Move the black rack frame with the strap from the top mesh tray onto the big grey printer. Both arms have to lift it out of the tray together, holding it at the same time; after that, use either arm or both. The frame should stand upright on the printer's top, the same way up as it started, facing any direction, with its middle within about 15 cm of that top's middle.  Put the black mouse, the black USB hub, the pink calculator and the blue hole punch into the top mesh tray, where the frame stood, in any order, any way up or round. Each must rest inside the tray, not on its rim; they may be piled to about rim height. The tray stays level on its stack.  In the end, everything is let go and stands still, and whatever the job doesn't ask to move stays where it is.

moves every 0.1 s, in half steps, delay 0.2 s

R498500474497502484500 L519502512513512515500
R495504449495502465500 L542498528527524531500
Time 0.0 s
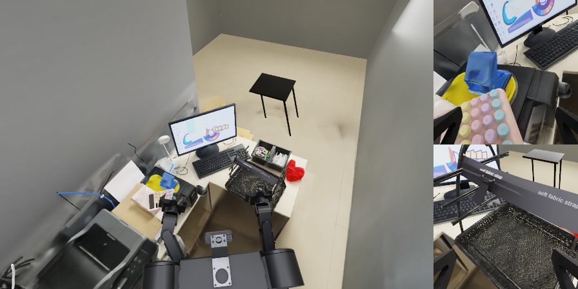C549 R550764396495535594600499506099e569790286 L434766386494536593595531495099e452792278

R479504450494498453500 L562520530529532537500
R477502466493500445500 L567534532529534539500e414496472
R484500480493500443500 L577538533531534539500e413494486
R486500483493500443500 L583546534530536543500
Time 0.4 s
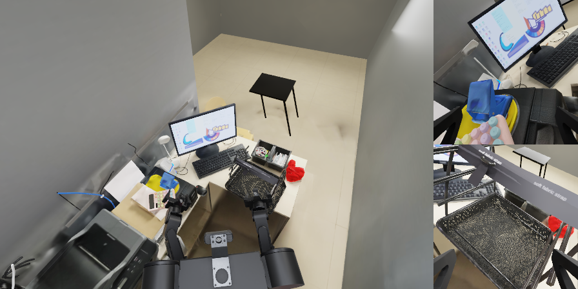C549 R551766389513538591594466501099e571790284 L443763391504508600583555492099e445792275

R504504480495502441500 L597558533529536537500
R510508477495502443500 L607564532531536535500
R527518470493504441500 L617574535529538535500
R533526465493504443500 L621578543527538537500
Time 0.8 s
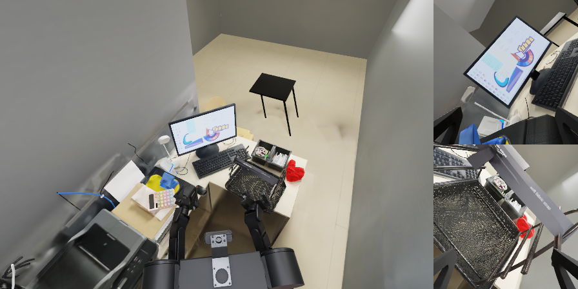C549 R552765385532531589571430498099e576788284 L461769396529484594560580495099e435791277

R535530465493504441495 L621568557520538540500
R531528471493504441495 L618562567514538545500
R522532478489504443500 L608542572510536547500
R518532480489504445500 L599530576506534549500
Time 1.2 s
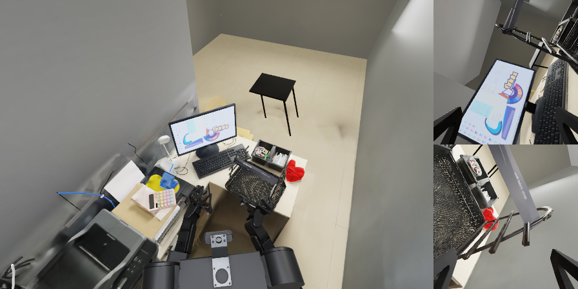C549 R560765379547513587536407495095e586785281 L485781404559480578533595500099e433788292

R511528485492502455500 L578518566504528543500
R509528487491502463500 L563510558501522534500
R505522492492500477500 L535508531498512518500
R500520496493500491500 L519504514500504504500
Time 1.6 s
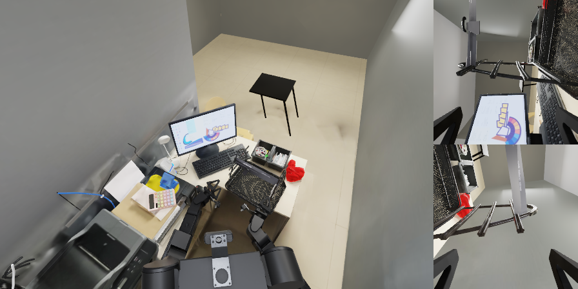C549 R563767376552499585504400496095e592782280 L501785416577498564502600501099e432781312

R500516496494500497500 L506500505
R498516498 L506506503
R498514498 L506502503
R498514498 L508502503
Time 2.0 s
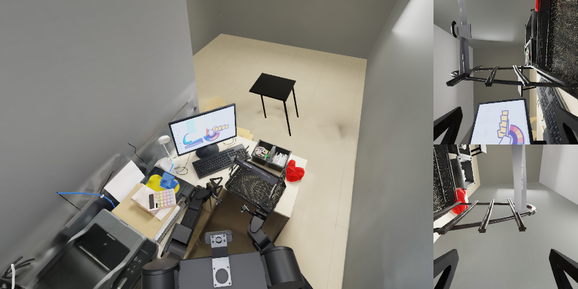C549 R563768376552498585502400497095e594781280 L502784418578499563500600502099e433779317

R498510498 L506500503
R500508498 L504500502
R500504498
hold
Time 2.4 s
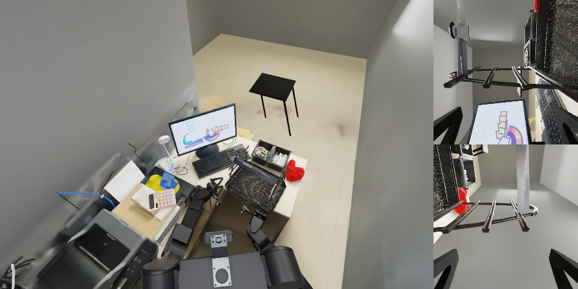C549 R563769376552499585501400499095e594781280 L503785418578499563501600501099e433779317

hold
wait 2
R517500530 L528500523498502502500
R535502559 L554500545
R547490573504504496500 L565494554
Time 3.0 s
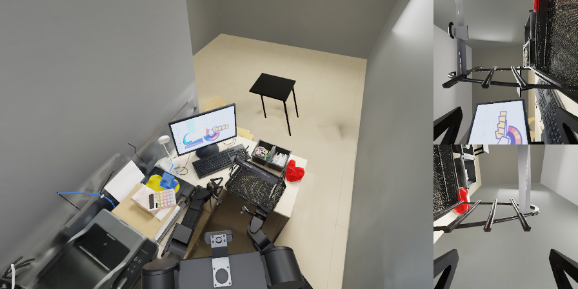C549 R563771377551502586502400501095e594781281 L504786418578500562500600499099e435778320

R550480571508508497500 L558492548
R536488550504504500500 L531510533
R529490537 L516516524e511474533
R520484522504504498500 L503510514e498482520
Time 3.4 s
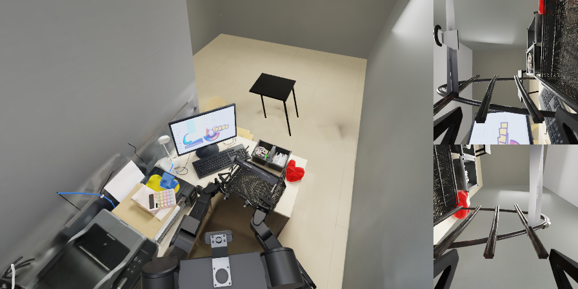C549 R569772388551502586501400501095e596780286 L516785427579499561501600500099e443773329

R513482515506504499500 L497502508
R509482511506502501460 L489498505502500502460
R507484511504502500460 L489500505502500502460
R507494507500502500460 L491498505502498502460
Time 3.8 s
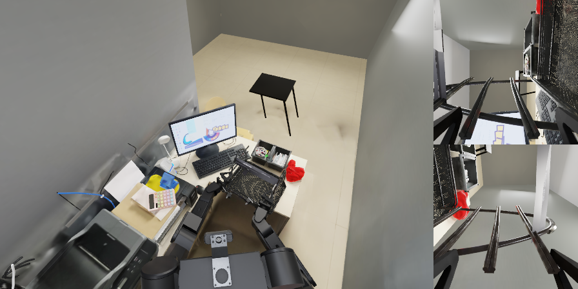C549 R571770390552499586500400499081e596779288 L518786428579500561501600499085e444771332

R508510503498502500460 L494510501498498502460
R508508503498502500460 L496506502498500502460
R508510503496504500460 L496504502498500502460
R508510503 L496508500
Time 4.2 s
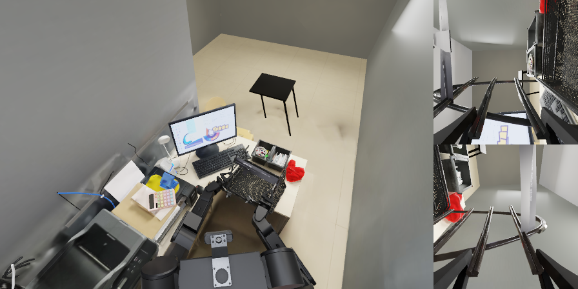C549 R571768390552498586501400497065e597779289 L518784429579498561501600501068e444771332

R506508503 L496506500
R508508503 L496504502
R508508503 L496504502
R508494503 L496492500
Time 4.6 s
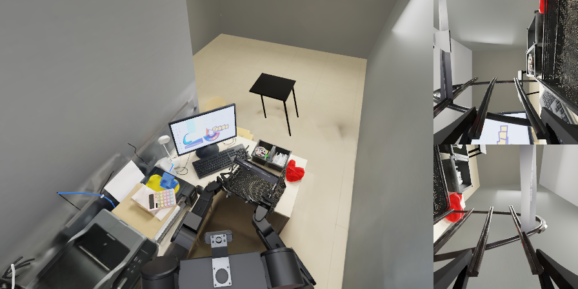C549 R571768391552498586501400498065e596779290 L518784429579499561501600501068e444770332

R506480503 L496478500
R506452503 L496444502
R508428503 L496416502
R512400503506502497490 L496390502509500495490
R514378503511502495490 L500368500513500493490e468480517
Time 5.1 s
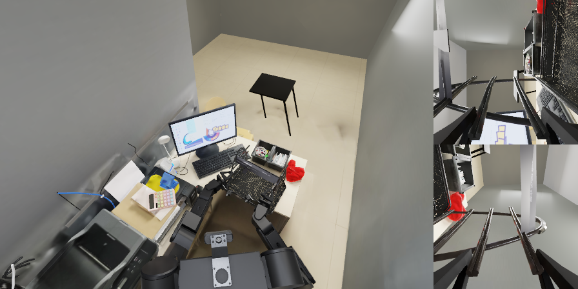C549 R570764390552504586502400504065e597779292 L518781429579506561497600495068e442770332

R518374504514504495490 L506360501517502494490e472474523
R520380504516504497490 L508358503520504496490
R520416502514504497490 L508396501517504494490
R518448502512504497490 L504434498515502493490
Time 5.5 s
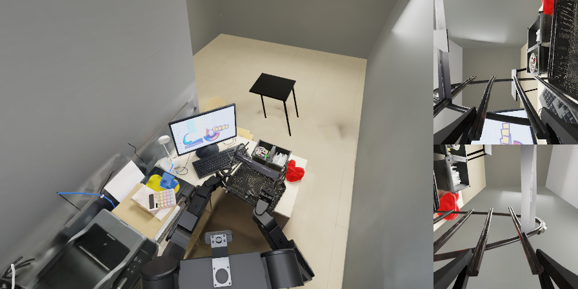C549 R570750391551505586501400505065e597777298 L517767429578507562497600493068e438769333

R516466499508506499490 L502456498511502495490
R514468499508506499490 L502458498511502495490
R514468499508506499490 L502458498511502495490
R514468501508504499490 L502458498511502495490
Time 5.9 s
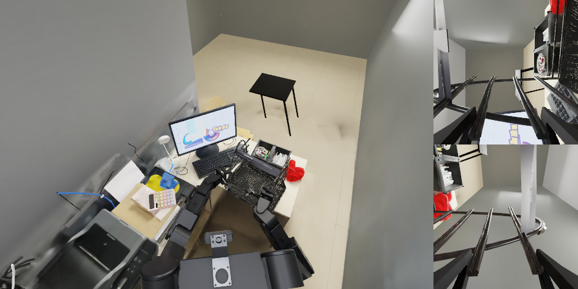C549 R570748391551504586501400504065e598777301 L518764429579506561498600494068e438767335

R514472501508504499490 L502462500510500497490
R510480501506504501490 L500470502508500497490
R506490501 L498482502
R502498500 L496492502
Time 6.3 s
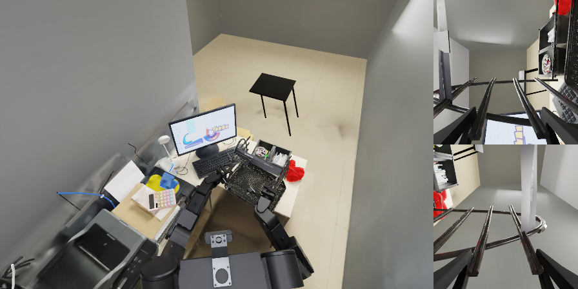C549 R571744391552500585500400500065e598776301 L518760428579502561499600498068e438767335

R502500498 L496496502
L496496502
R500500498500500500527 L496496502
R500502500500500500527 L496498504
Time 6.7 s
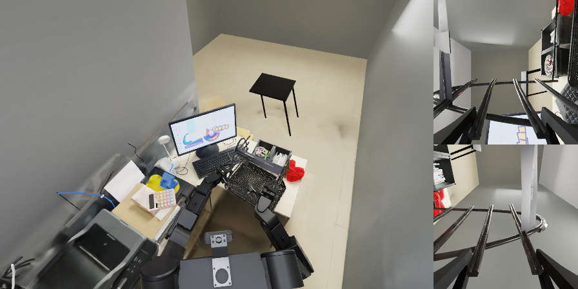C549 R572744391553500585500400500065e598776302 L519760428580501561500600499068e437767335

R500502500500498500524 L498500502
R490506501498496500506 L510494499
R490508499 L518492496
R490506501 L521492494
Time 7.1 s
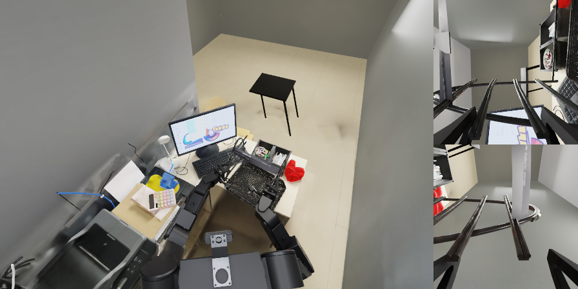C549 R573743391554499584500400499091e598776302 L515761430578502563497600499068e436767335

R492506499 L516492496
R492506499 L510494497
R492506499 L502498500
R481506472
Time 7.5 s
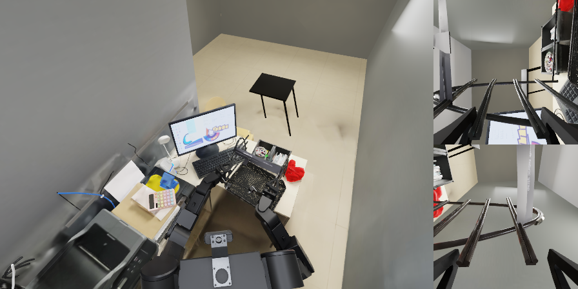C549 R573743391554499584500400499091e598776301 L517760429579501562499600499068e437767335

R469506445500498500500
R473514423500490502500 L497460490501498488490
R484522418498486502500 L492420477502496476490
R516528419498484500500e547478382 L494400453509494465490
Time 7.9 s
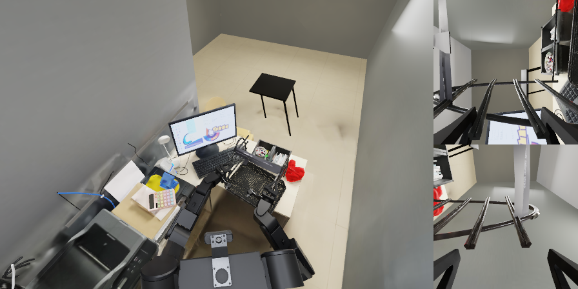C549 R569744383551499586500400499091e600776294 L517759429578501562501600497068e437768334

R535530427498480498500e571448368 L502406434514492457490e511542451
R565534428496486496500 L478440412513486463490e497558421
R568532436499482494500 L449470397512480475490
R548522462497492494500 L417480398512474481490
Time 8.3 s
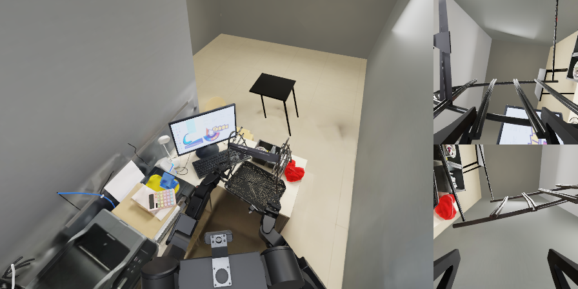C549 R572750368538499593502400499091e608770274 L514741420569477568527596505068e437775325

R527520486493504493500 L399482402511472485490
R512498505 L396484408511472491490
R512498505e507494507 L400476404511472491490
R512500505e507494509 L407478401513472493490
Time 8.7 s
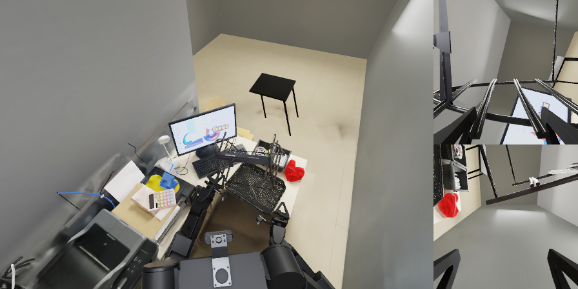C549 R577752362532500595500400500091e617759262 L499740405554467578536592514068e435784307

R507500507 L409482401513474493490
R506504505 L404488405509474495490e458508390
R504504502 L404492409508472497490e458500390
R502502502 L406490407508474499490
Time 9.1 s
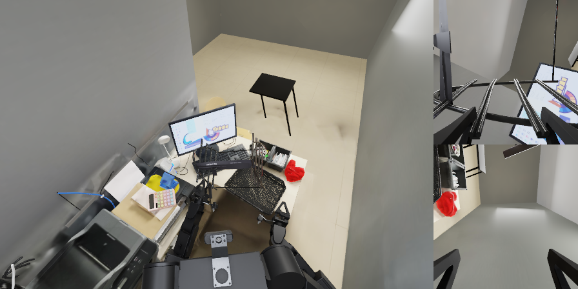C549 R578751363534499594500400499091e617759262 L480737388534459585538588527068e429789286

L408492407506474499490
L408490405506474499490
Re509490507 L410488405506474501490
Re511490507 L413486403506474503490
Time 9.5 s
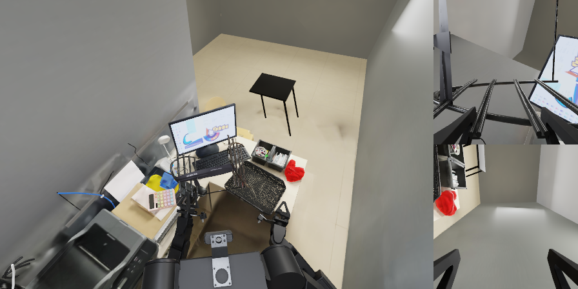C549 R578751363534499594500400499091e618759263 L457736370511454588535585540068e423787262

L414486406504476502490
L416484406502478502490
L419480404500478502490
R464526521495490516500 L421476402498480504490
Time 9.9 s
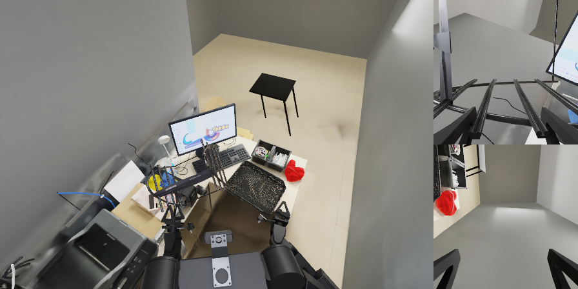C549 R578751363534499594499400499091e618758264 L440735355495452587528583547068e421781243

R426552541489482531500 L425474403498482504490
R402566555486480541500 L429470403497482508490
R396574559482478543500 L430470405493484505490
R394574560482478541495 L435466404491486507490
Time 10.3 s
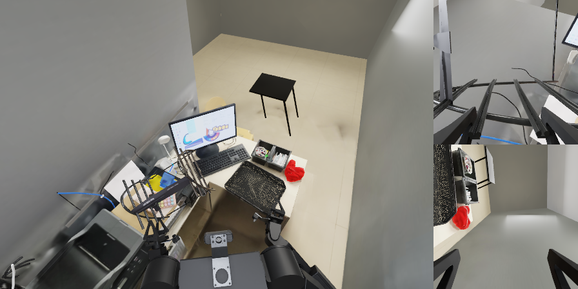C549 R566759370522511597518402507091e612766271 L419731335478453585520583551068e419766219

R396576563482480539495 L439462404489488509490
R394578560480482538495 L447458405485490509490
R396578561479484536500 L451458405483492510490
R396576563477484534500 L452456409481494510490e501304428
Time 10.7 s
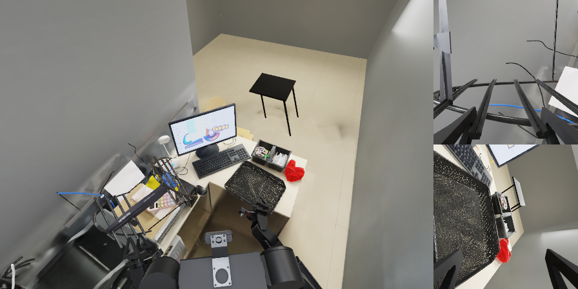C549 R544774382500527596544413524086e598778283 L403726315466458584514586548068e418741200

R394578562477484532500 L450456411477494510490e519302446
R394576562475486532500 L448462415473492510490
R392582560471488531500 L442464410473486512490
R392578562469490531494 L428472407469478507490e629416472
